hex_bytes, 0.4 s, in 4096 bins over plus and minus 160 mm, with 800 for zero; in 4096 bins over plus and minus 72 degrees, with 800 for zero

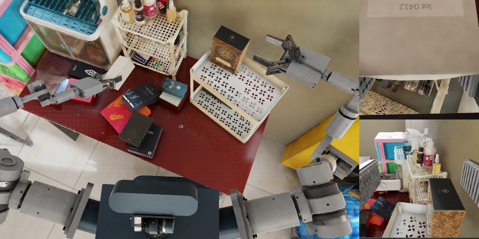R 258 779 514, -83 13 54, 54 -3 84, 74. L -290 1151 607, 62 51 60, -78 37 50, 55. Camera 1334, 0 94 33, 100 0 0

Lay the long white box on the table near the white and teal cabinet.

8008008008008008000E5997BB5A4E70083197FD54
